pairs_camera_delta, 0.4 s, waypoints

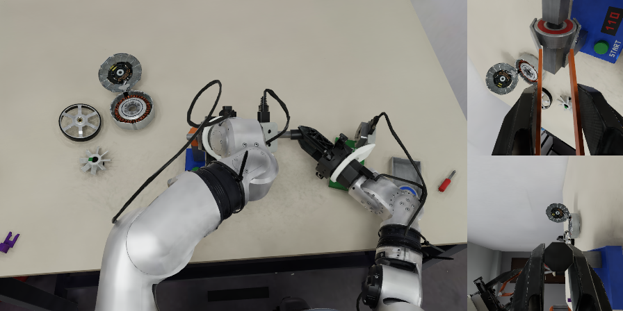R 128 -41 696, -68 -63 37, 0 50 87, 19. L -44 -33 626, -30 -6 95, 2 100 7, 30. Camera 687, 0 -50 -87

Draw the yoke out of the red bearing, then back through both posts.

R: position x=+3 y=-1 z=+0 rotation rx=-0.1 ry=+0.5 rz=+0.6 grip=-4 | L: position x=+0 y=+0 z=+0 rotation rx=+0.1 ry=+0.0 rz=+0.1 grip=-30
